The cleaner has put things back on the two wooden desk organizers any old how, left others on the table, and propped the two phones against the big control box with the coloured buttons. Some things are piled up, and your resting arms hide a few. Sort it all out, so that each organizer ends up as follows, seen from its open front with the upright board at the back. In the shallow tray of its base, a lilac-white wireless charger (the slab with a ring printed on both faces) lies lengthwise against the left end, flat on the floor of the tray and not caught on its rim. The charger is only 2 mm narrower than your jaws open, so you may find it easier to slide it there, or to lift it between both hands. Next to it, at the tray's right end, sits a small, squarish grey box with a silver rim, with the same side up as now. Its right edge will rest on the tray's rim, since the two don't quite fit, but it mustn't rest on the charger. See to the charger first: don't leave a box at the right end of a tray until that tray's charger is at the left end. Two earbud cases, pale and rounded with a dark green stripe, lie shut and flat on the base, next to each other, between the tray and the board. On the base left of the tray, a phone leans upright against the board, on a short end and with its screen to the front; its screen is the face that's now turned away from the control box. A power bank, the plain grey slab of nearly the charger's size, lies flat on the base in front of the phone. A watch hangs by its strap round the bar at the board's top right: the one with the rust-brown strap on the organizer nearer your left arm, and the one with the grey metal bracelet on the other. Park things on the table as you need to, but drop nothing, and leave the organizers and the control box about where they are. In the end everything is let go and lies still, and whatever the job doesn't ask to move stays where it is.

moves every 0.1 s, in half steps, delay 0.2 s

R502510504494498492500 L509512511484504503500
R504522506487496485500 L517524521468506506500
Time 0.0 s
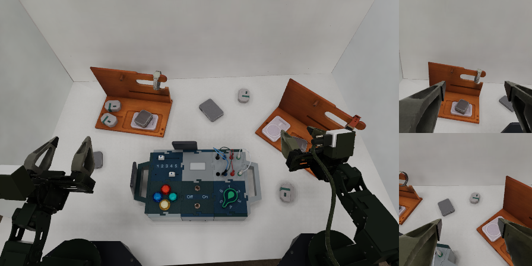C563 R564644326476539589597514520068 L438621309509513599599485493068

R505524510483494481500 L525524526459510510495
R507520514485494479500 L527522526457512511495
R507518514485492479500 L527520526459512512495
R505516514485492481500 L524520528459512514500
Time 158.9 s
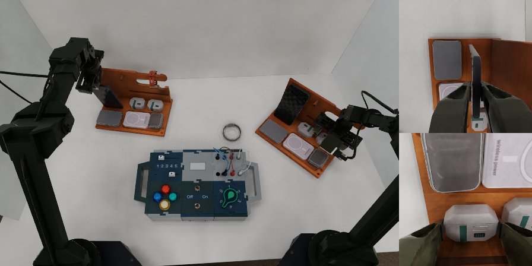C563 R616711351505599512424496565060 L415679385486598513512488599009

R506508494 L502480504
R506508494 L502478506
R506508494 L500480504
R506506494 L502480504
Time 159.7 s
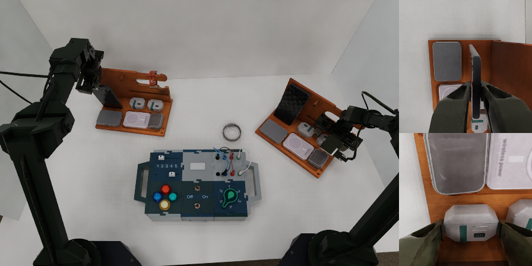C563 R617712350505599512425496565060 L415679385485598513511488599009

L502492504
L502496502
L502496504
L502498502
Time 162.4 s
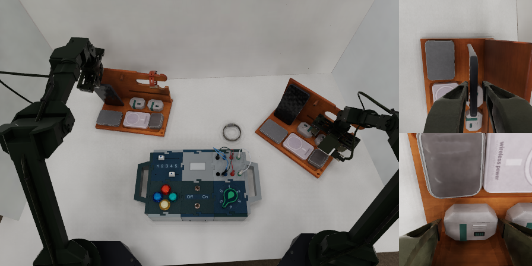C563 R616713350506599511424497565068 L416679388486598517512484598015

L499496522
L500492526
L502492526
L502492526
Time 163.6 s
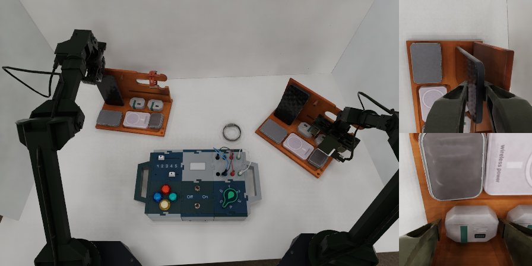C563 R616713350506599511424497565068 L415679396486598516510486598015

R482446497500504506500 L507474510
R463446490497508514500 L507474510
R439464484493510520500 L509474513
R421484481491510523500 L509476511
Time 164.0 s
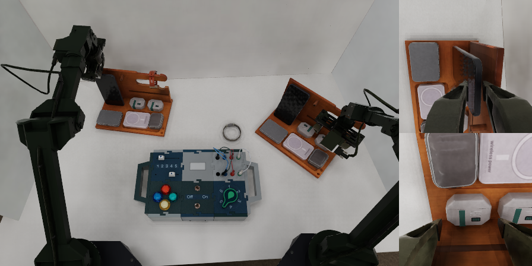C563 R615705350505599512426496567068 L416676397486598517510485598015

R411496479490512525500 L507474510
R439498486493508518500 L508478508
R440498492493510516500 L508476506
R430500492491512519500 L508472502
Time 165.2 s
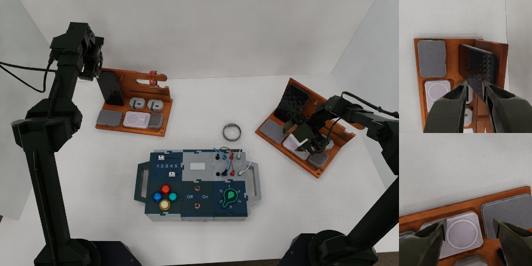C563 R580702345471596499442484580056 L416673393486598515510487599015

R413502509485512523491 L504462470506502500500
R436500506489508515500 L503464480506500500500
R435498510489508515485 L501468478506500500500
R429498516485512519485 L504472472
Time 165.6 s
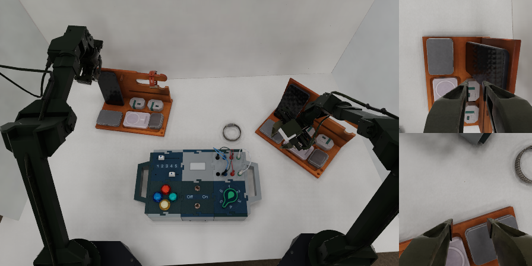C563 R568702345461592494448483584040 L417672389486598515511487599015

R415498517483512523491 L502470468506500500500
R437500512487508515500 L501470480506500500500
R437496516489508515500 L499472480506500500516
R429494522485510519500 L500474474506500500516
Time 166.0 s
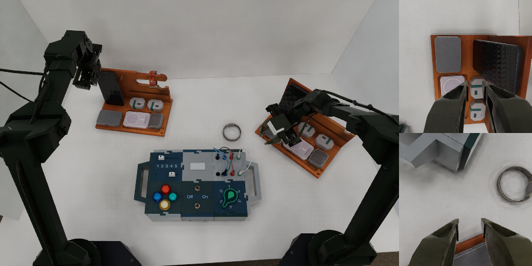C563 R557702347451587490455485588025 L417671384486598515511487598015

R416494525483510523500 L498474466504500500510
R439496518487506515500 L497472478
R443500521489506515500 L497476478504498500538
R445504523487508515500 L497480478504498500538
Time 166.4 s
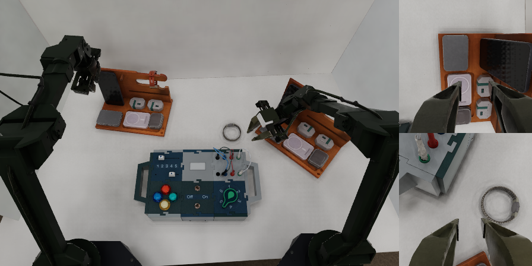C563 R546701350442581486461487591025 L417671379486598515512487598030

R444508525487508515500 L497478478506500500524
R451504521487506513500 L499478482506500502506
R457504517489506511500 L497478484
R471502512494504508500 L497480490
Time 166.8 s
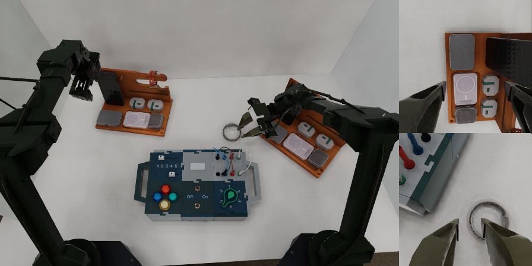C563 R538702353436575483465490593025 L417670375486598515512487598067

R482506507496502504500 L499480488
R490508505 L499478484
R492510504 L497476484
R490510503 L497476484
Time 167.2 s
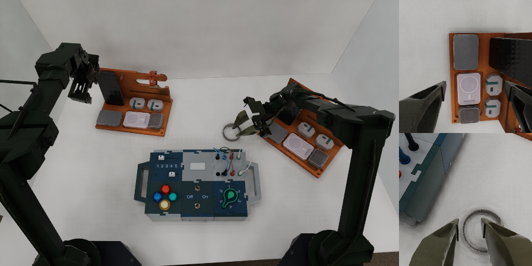C563 R534703355433572482467492594025 L417670372486598515512487598067

R492512506 L499478484
R492512506 L497478486
R492508506 L497480490
R492502504 L496482496
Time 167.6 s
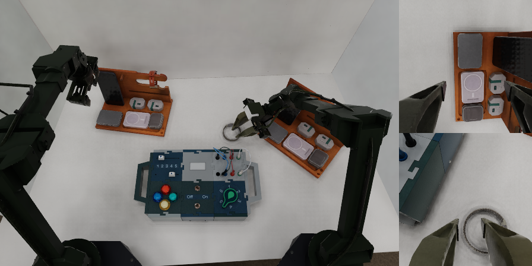C563 R534705355433572482467493594025 L417669369486598515512486598067

R492500504 L496482498
R492500504 L498484500
R492500504 L498484500
R492498504 L498482500
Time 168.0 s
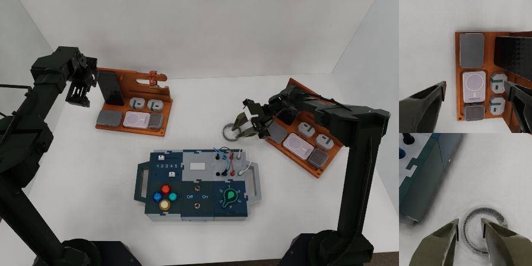C563 R534706355433572482467493594025 L417669368486598515512486598067

R494500502 L498488500
R496498502 L498492500
hold
hold
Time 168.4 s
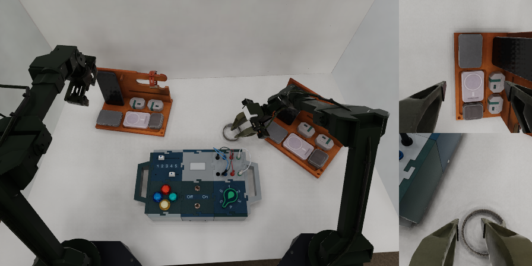C563 R533706355433572482467493594025 L417667368485597517512485598067

hold
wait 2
R506490500500488500500
R510482499500476498500
R512486497502472496500
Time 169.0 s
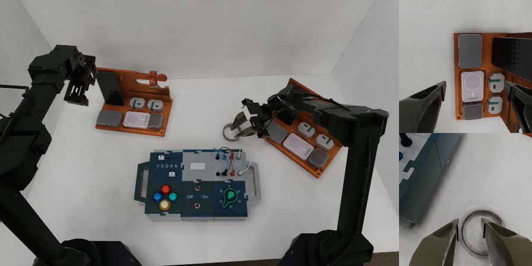C563 R533706355432571481466493594025 L417667368485597517512485598067

R514494497500474496500
R508506496500482498500
R504512498500492498500
R502518498
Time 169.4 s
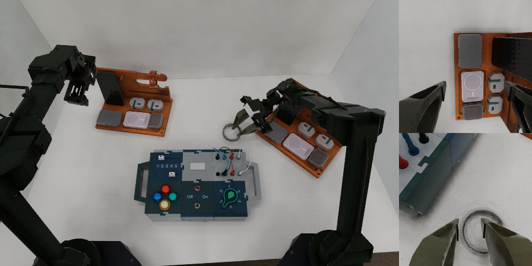C563 R535704355437572472453493588025 L417667368485597517512485598067

R500516500
R502512500
R502504502
hold
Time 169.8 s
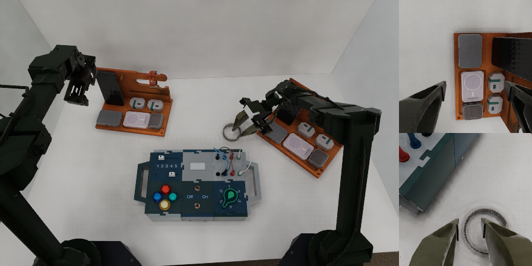C563 R535706355437572471452494587025 L417667368485597517512485598067

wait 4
R500506498
R498510498
R498512496
R498514496
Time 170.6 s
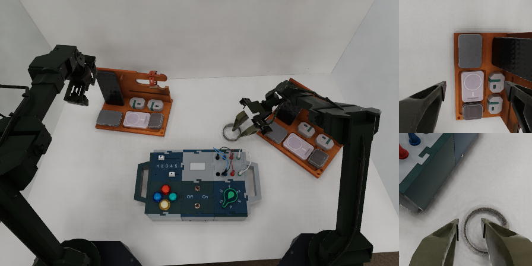C563 R535707355438573471451493587025 L417667368485597517512485598067

R498516496
R500518496
R498514498
R498514498
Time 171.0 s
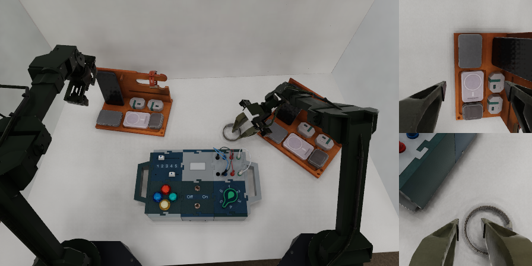C563 R536709355438573471451493587025 L417667368485597517512485598067

R498514498
R498516500
R498516500
R500516500502500502500
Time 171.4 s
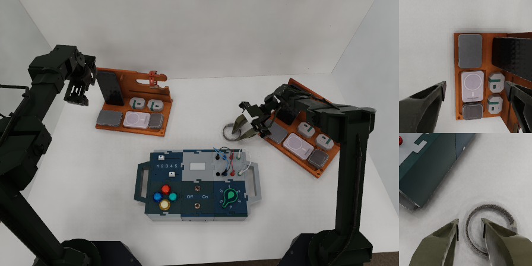C563 R536712354438573471451493587025 L417667368485597517512485598067

R498516500
R498518498
R500516498
R500508500
